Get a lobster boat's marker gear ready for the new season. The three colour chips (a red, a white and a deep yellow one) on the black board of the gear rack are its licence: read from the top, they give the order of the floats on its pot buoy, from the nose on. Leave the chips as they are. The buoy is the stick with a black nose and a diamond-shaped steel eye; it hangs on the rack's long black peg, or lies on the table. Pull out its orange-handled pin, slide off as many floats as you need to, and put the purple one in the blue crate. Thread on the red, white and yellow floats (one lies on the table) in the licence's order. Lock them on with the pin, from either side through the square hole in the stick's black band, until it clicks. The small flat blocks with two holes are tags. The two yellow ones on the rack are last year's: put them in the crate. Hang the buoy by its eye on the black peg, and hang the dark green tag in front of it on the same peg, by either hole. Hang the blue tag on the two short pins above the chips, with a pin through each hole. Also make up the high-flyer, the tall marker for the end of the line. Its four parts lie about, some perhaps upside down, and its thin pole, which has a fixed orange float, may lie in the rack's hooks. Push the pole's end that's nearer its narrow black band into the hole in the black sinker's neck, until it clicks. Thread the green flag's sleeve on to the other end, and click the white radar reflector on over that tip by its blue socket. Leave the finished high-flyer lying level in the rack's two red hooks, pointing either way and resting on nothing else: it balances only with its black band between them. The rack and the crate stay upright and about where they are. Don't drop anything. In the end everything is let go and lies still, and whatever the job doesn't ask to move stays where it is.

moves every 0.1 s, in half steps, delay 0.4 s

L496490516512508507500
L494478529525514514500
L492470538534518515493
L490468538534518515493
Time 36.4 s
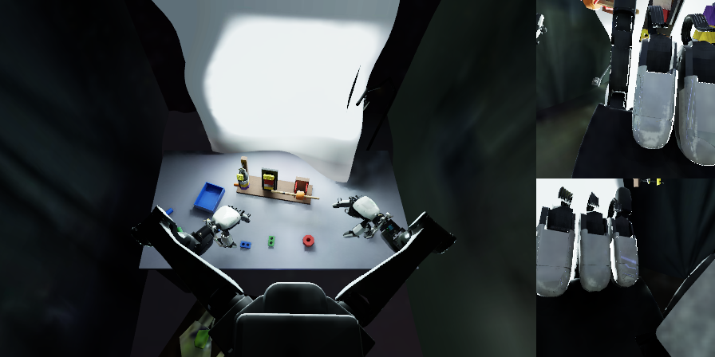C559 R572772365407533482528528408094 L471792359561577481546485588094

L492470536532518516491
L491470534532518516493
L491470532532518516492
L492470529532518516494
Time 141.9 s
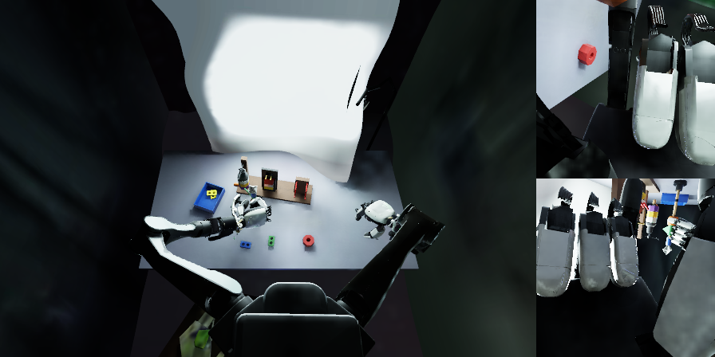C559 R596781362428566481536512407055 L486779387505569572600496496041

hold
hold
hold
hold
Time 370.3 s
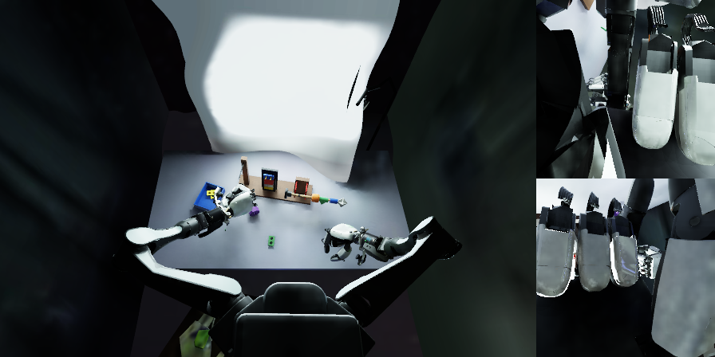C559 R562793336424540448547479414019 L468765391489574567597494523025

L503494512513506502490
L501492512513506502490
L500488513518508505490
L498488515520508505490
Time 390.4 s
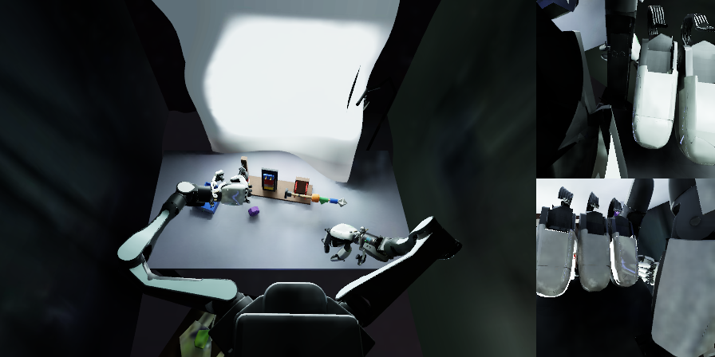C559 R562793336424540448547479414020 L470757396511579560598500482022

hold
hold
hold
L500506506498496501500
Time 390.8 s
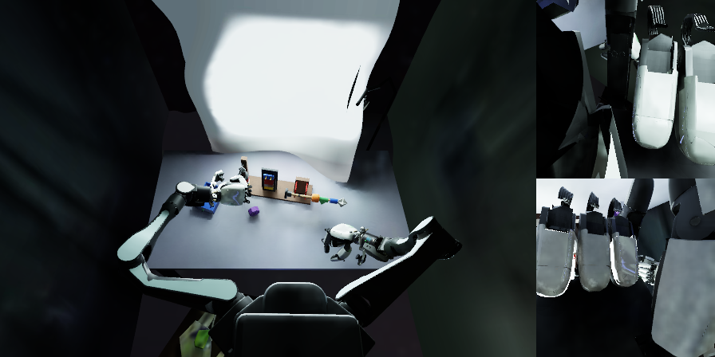C559 R562793336424540448547479414020 L469757396511579560598500481022

L501512512497492503500
L503514516497492503500
L507510517
L508508512
L504508515502500499500
L504510515504500499500
L504510515506500498500
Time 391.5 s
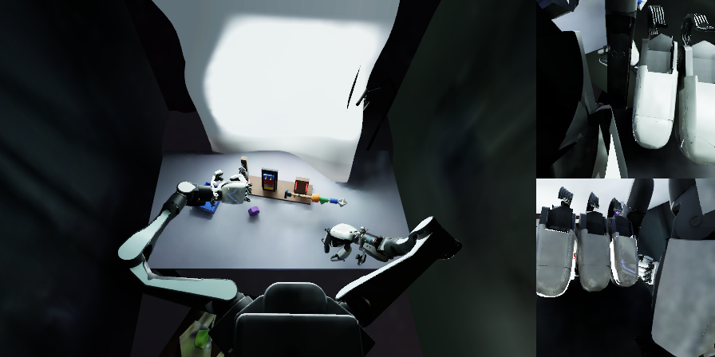C559 R562793336424540448547479414020 L469758398508581559599501486022

L503508510
L501504504
hold
hold
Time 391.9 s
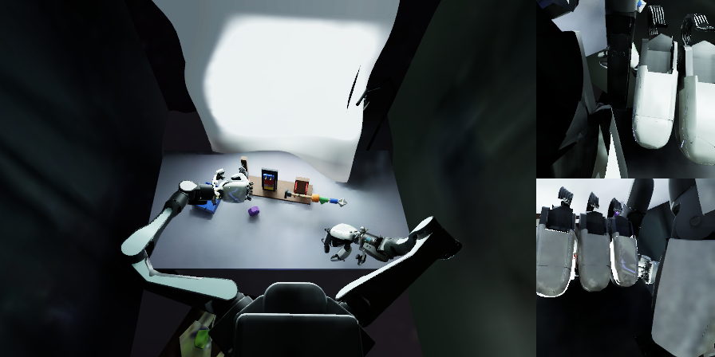C559 R562793336424540448547479414020 L470759400509579560599500485022

L502502508
L504504513
L504504515
L503504516
L503502512
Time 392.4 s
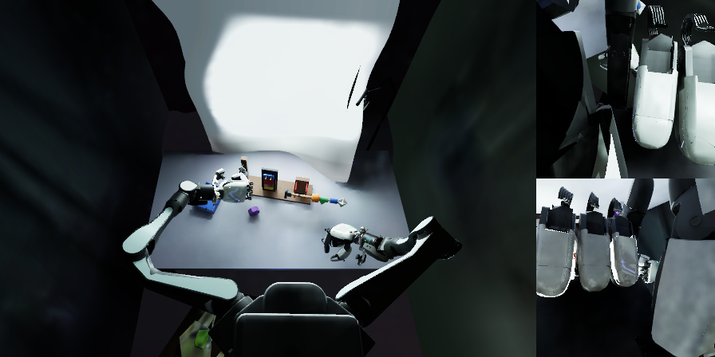C559 R562793336424540448547479414020 L470760401509579561599500485022

L502502506
L501500502501498502519
L501500502501498502519
L499500502501500502511
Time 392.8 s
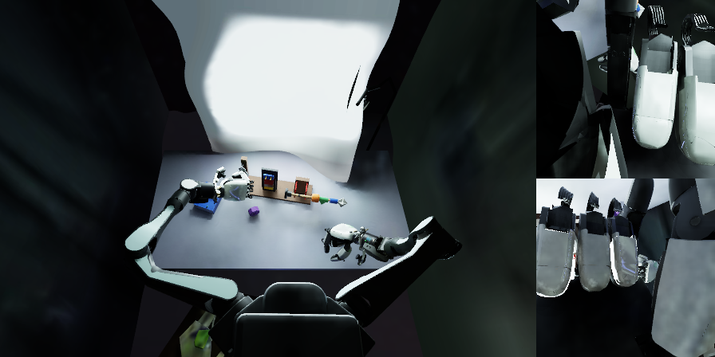C559 R562793336424540448547479414020 L470761403509579561599500485022

L502498501500500500507
L501498502500500500506
L500500500500500500505
hold
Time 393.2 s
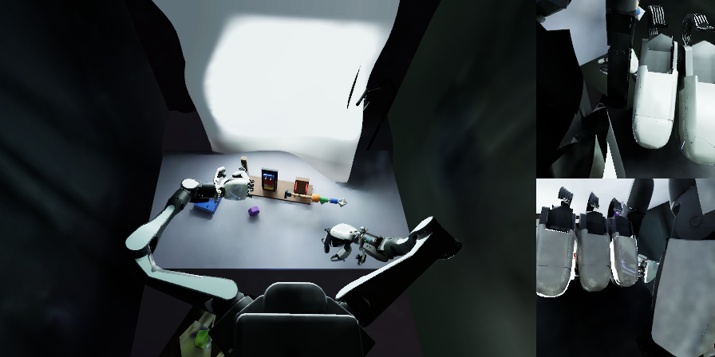C559 R562793336424540448547479414020 L470761404508579561599501486027

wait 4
L499488484
L496476466
L498480465498500499505
L497492474496498499505
L503516468487492500507
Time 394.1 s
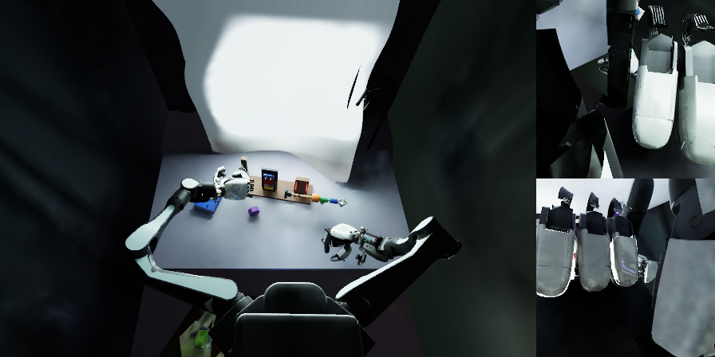C559 R562793336424540448547479414020 L470761403508579561599501486030

L512532457481488499507
L521542450475482499510
L523544452474476497509
L526542461478470496513
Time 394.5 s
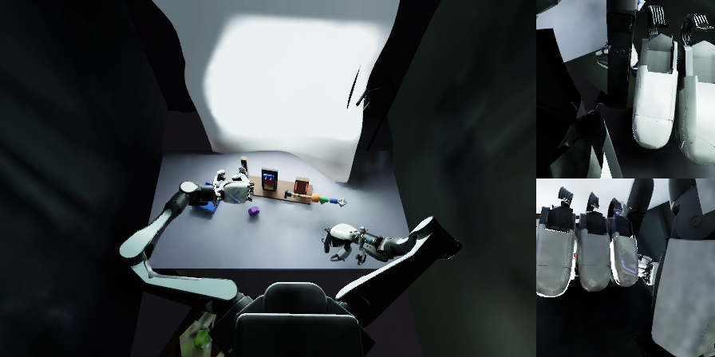C559 R562793336424540448547479414020 L471759397508581558599500487031

L526540467477468494512
L533546476473472493514
L537552483472474491512
L540562488471478492513
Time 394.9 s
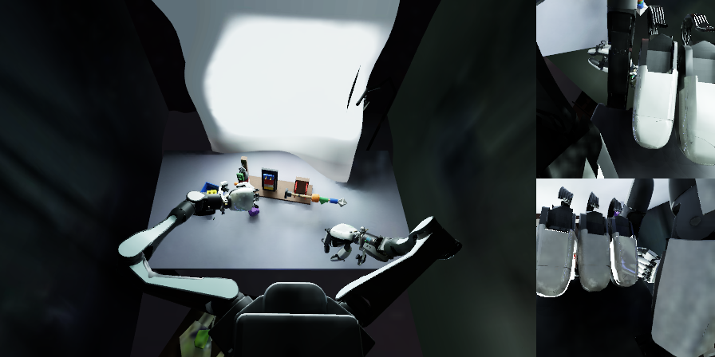C559 R562793336424540448547479414020 L475766389502589545600497501036

L542570486469480492511
L529550492480490495508
L521552492480490495509
L517556495480488497508
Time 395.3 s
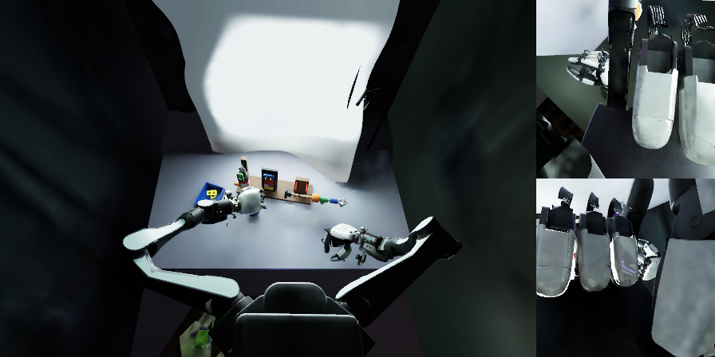C559 R562793336424540448547479414020 L479775386499595530597494522046

L513558496479488498507
L513536494487494498506
L509528495492496500507
L507528494492494500507
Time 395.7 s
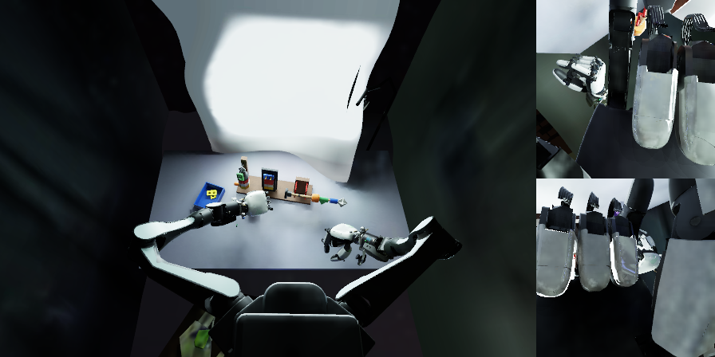C559 R562793336424540448547479414020 L484785384501599515595494532053

L505530494492494500506
L505526494489494499505
L503520497492496500505
L502518499496498499500
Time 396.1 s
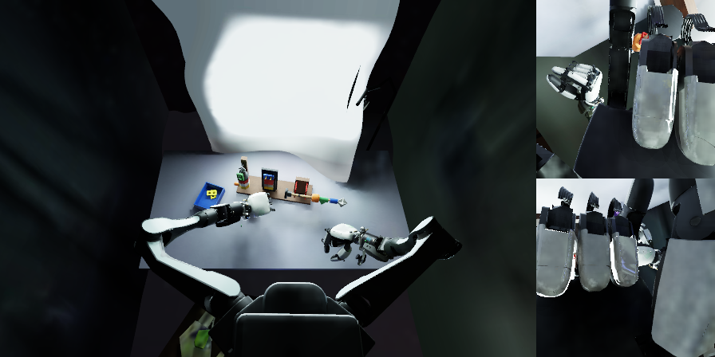C559 R562793336424540448547479414020 L486793383501600507593497537055

L503518497496498499500
L503518495494496500500
L503514497494496500500
L501510498
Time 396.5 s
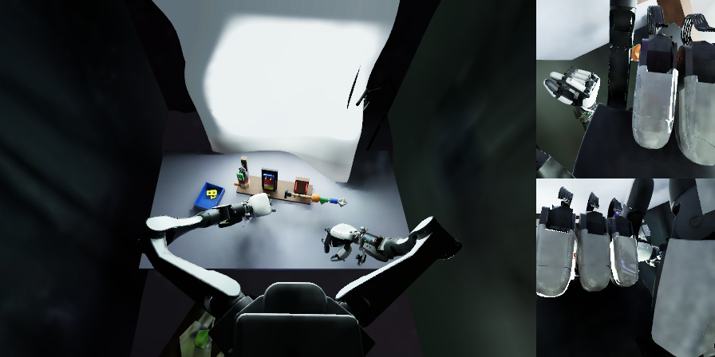C559 R562793336424540448547479414020 L487797383501600502592499540057

L500506500
hold
hold
hold
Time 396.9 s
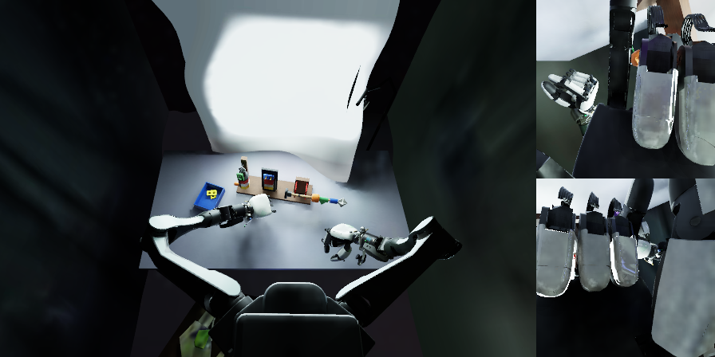C559 R562793336424540448547479414020 L487799382501600499591499542057

L495508510
L491514519
L490516522
L494510514
L497508511
L499508511
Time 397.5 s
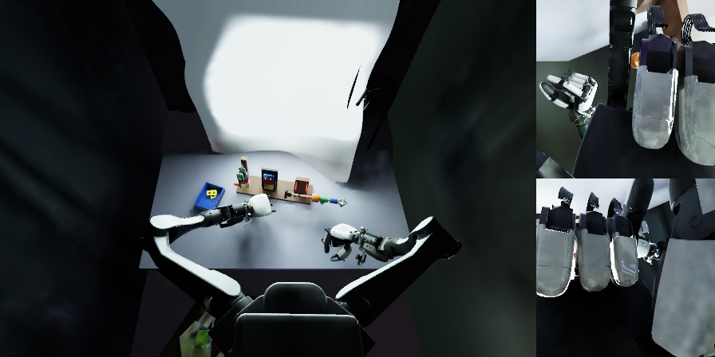C559 R562793336424540448547479414020 L487801383501600498591500542057

L498508513
L495508512
L497506511
L496506509
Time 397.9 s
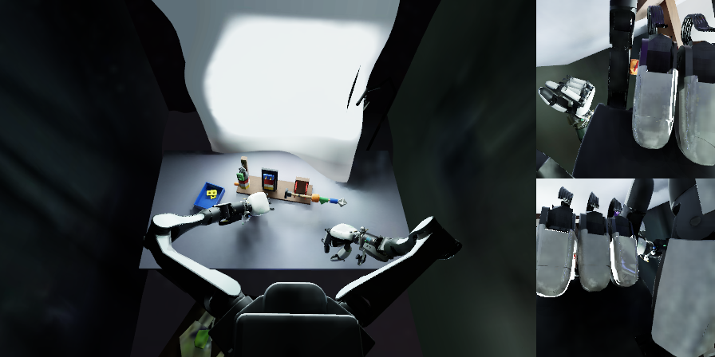C559 R562793336424540448547479414020 L485803386501600498591500543057

L500504506502502499467
L501502502502502499467
L502502499500502500479
L502500499500502500487
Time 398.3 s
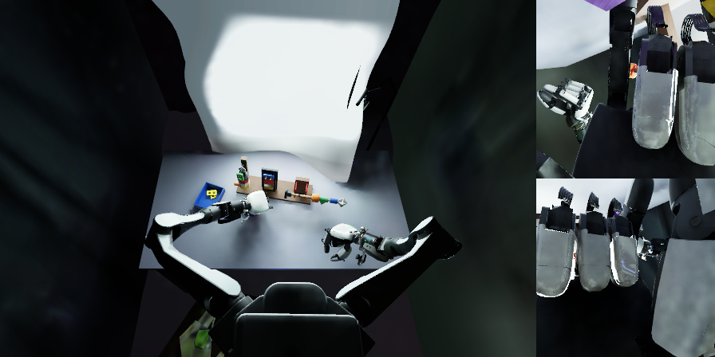C559 R562793336424540448547479414020 L484804389501600498590500543057

L500500500500500500487
L502500499500500500487
hold
hold
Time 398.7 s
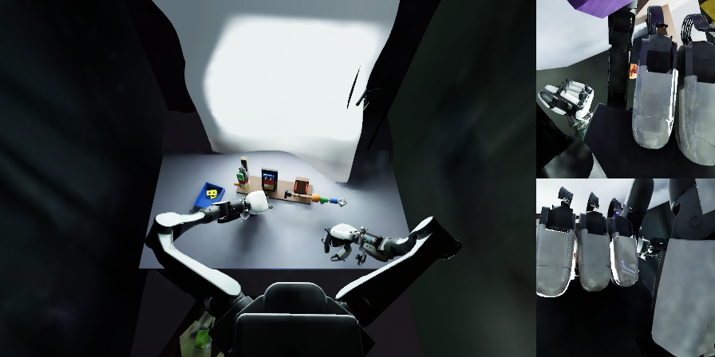C559 R562793336424540448547479414020 L484805389501600499591500542044

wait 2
L500474500
L498446499500498500490
L485422490500490494490
L465412481499478490490
L451422466490470488490
L448432457486466487490
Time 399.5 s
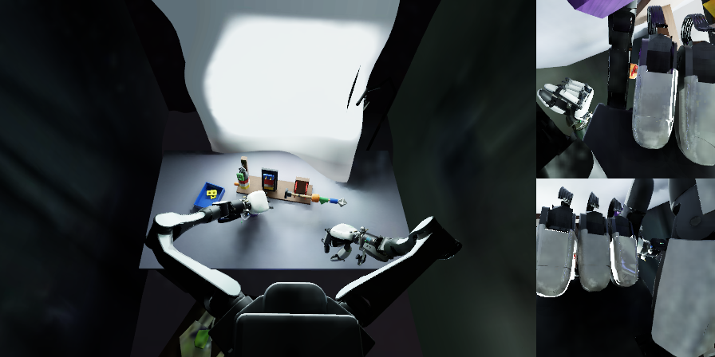C559 R562793336424540448547479414020 L485803388501600496591501542044

L448452459484466488490
L449466461482466489490
L448480473482466489490
L447488482482464489490
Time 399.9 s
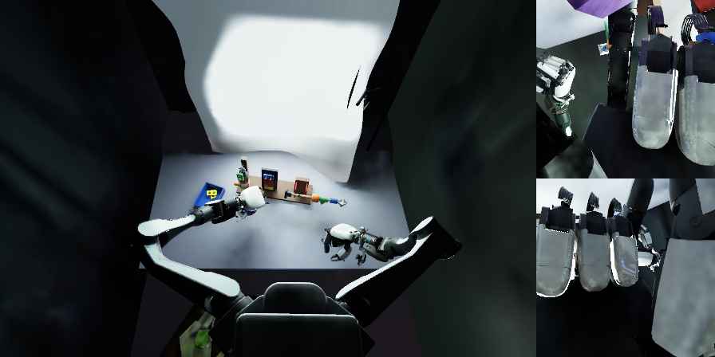C559 R562793336424540448547479414020 L480789383509599492584496554044

L445494497484464488490
L446494507486464489490
L447496519490462488490
L448496528492462486490
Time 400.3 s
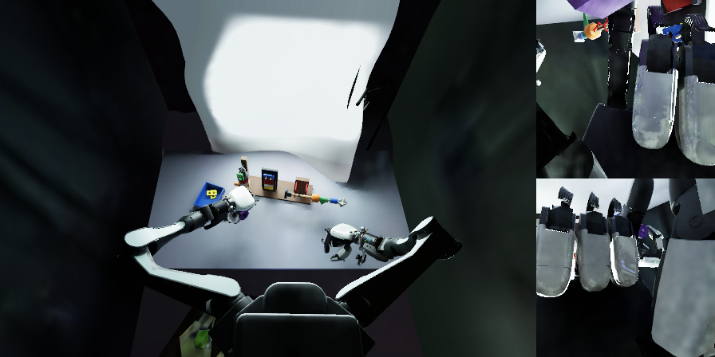C559 R562793336424540448547479414020 L472783376520596483569498572044

L449496533493462483490
L449496540496462485490
L450496544497462484490
L453498545497464484490
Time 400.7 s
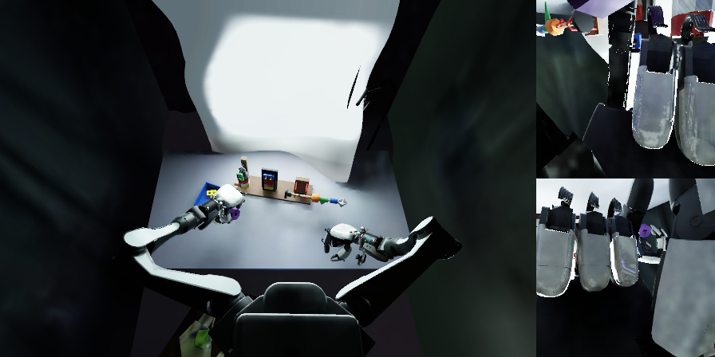C559 R562793336424540448547479414020 L463783377533592481550500587044

L458500543499464484490
L460502543501464481490
L460504541500464479490
L458508541501466481490
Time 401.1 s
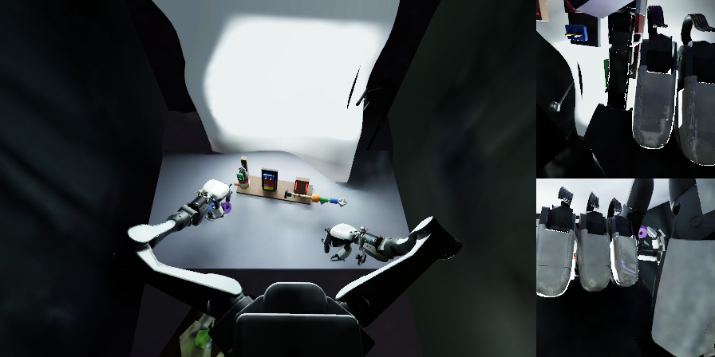C559 R562793336424540448547479414020 L454783384547587487526500597044

L457510538503466482490
L458514535503466482490
L457518531503464482490
L455520530505464482490
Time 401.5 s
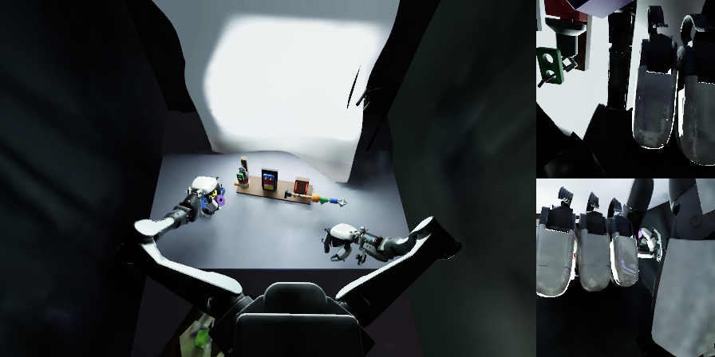C559 R562793336424540448547479414020 L446783392560580500502499600044

L452526522505466482490
L451530516504468484490
L464534511504478491490
L479534506503488497490
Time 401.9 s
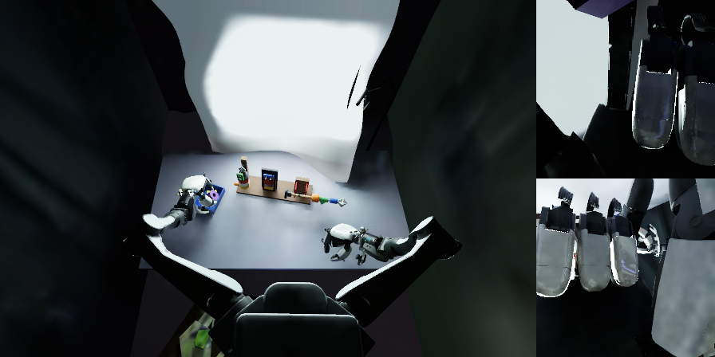C559 R562793336424540448547479414020 L438786398568572516478499597044

L493534504
L499532502
L499526502
L498522501
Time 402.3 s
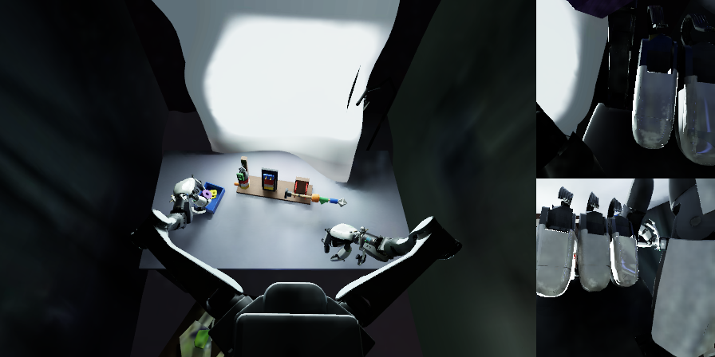C559 R562793336424540448547479414020 L430792401570565531460500592044

L497516503
L497512503
L497512503
L497512503
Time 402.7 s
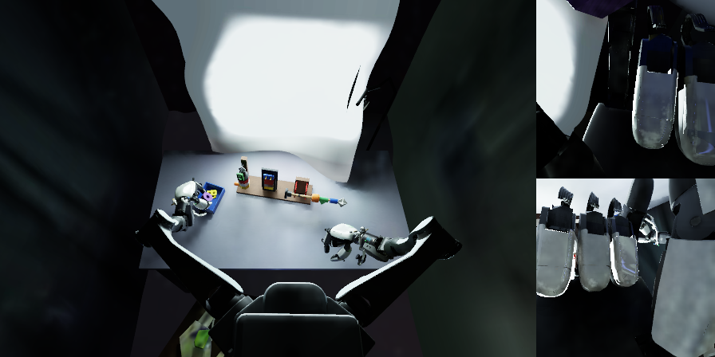C559 R562793336424540448547479414020 L430798401570564531459500591044

L498512501
L498506501
hold
L498500501500500500518
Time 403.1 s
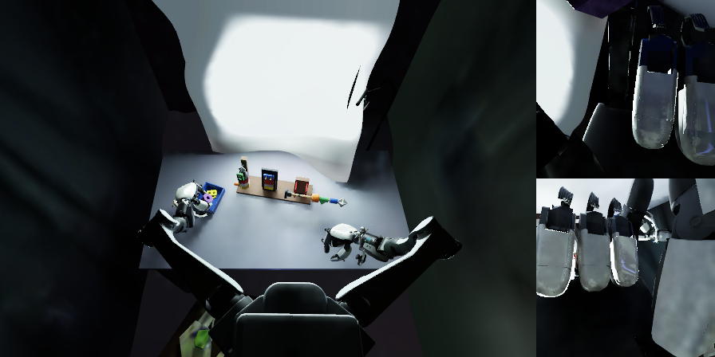C559 R562793336424540448547479414020 L430801401570564531459500591044

L498500501500500500518
L498500501500500500513
L498500501500500500508
L499502498498500501506
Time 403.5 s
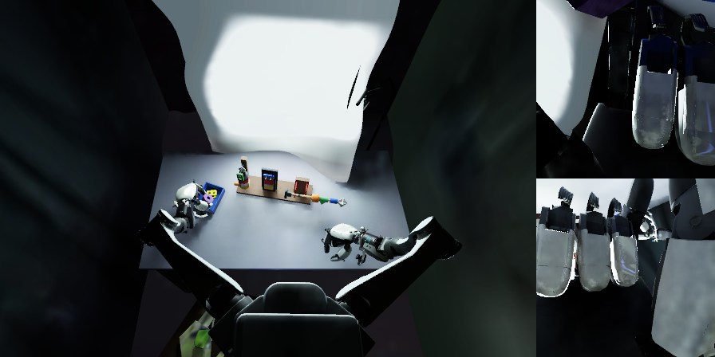C559 R562793336424540448547479414020 L430802402570564532459499591044

L499502498498500501505
hold
hold
hold
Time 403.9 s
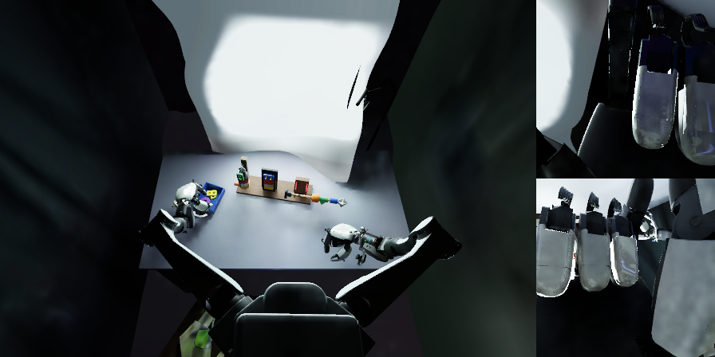C559 R562793336424540448547479414020 L430802402570563533458499591050

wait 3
L500472500
L500444500
L495430497
L488422501506498498500
L471428487
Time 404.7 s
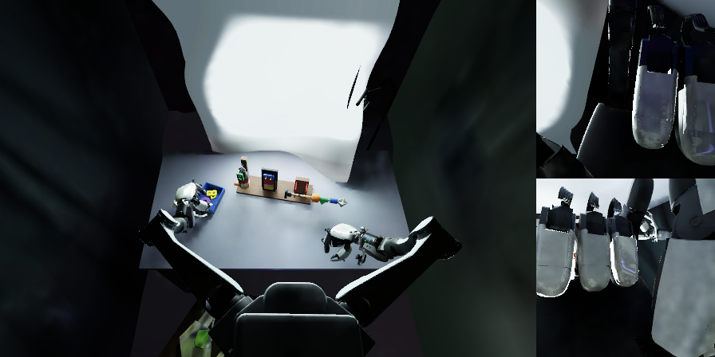C559 R562793336424540448547479414020 L430802402570564532458500591051

L461434472
L443436456
L438432451504502505500
L459452472504502507500
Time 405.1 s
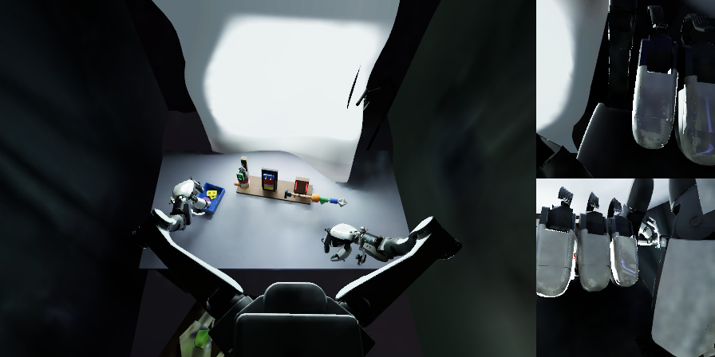C559 R562793336424540448547479414020 L429792400570564531459501591051

L484476494504502507500
L501488504
L503494503
L503494503
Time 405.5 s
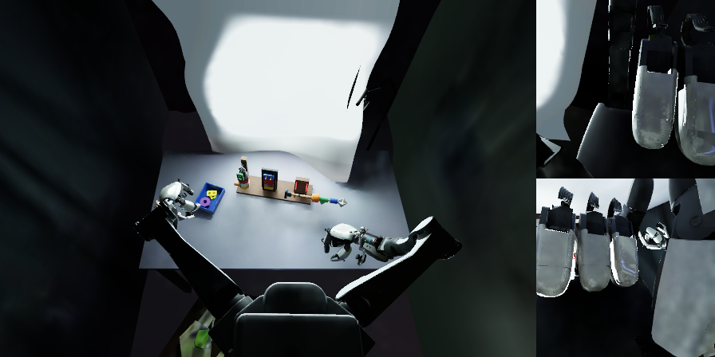C559 R562793336424540448547479414020 L419781391570564532457502590051

L503494503
L503496503
hold
hold
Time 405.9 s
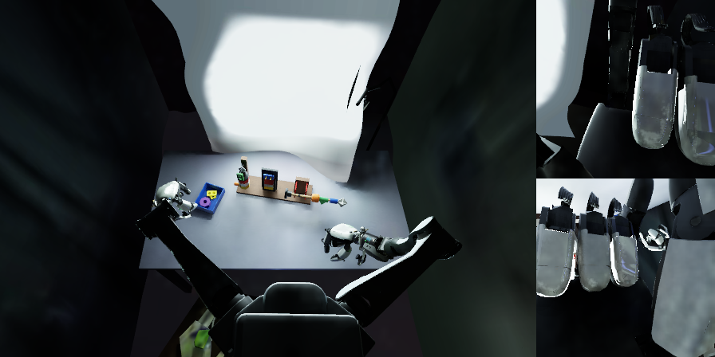C559 R562793336424540448547479414020 L418779391569565532458500591051

hold
hold
hold
hold
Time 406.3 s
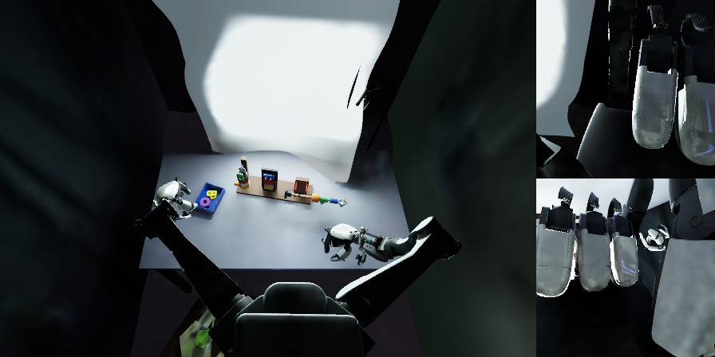C559 R562793336424540448547479414020 L418779391569565532458499591051

hold
hold
hold
hold
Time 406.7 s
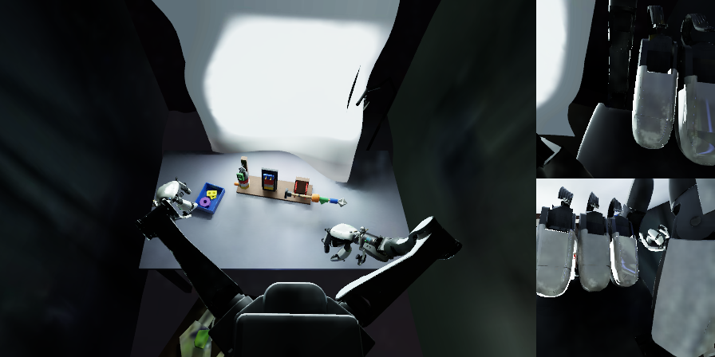C559 R562793336424540448547479414020 L419779391569564532458499591051

hold
hold
hold
hold
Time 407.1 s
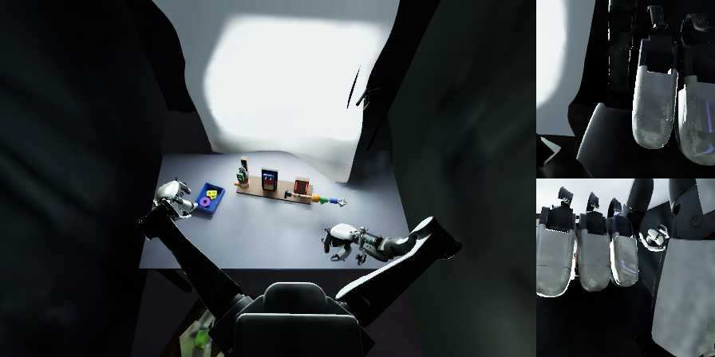C559 R562793336424540448547479414020 L419779391569564532458499591051

done
